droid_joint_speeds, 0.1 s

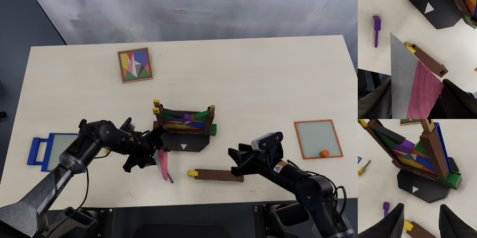R joints 15 41 -28 36 41 -19, 180 -157 225, 56 54 -63, 40 -84 -37, 33. L joints -23 78 -50 -40 59 -44, 185 65 181, -5 -54 -84, 61 -69 40, 47. Camera 7 6 907, 37 0 -93, -3 -100 -1

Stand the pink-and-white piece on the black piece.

[0.00, 0.00, 0.00, 0.00, 0.00, 0.00, 0.65, -0.65, 0.57, 0.00, -0.89, -0.57, -0.26, 0.98]
